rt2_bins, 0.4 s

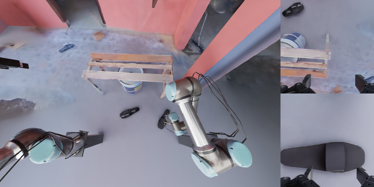R 214 -282 85, 0 1 -100, -86 52 0, 88. L 366 569 854, 49 1 -87, -3 100 -1, 88. Camera 104 4 1178, 38 1 -92, 1 -100 -1

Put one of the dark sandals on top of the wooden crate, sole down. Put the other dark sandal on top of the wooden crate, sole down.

0 128 128 128 128 128 127 0 128 128 128 128 128 128 0
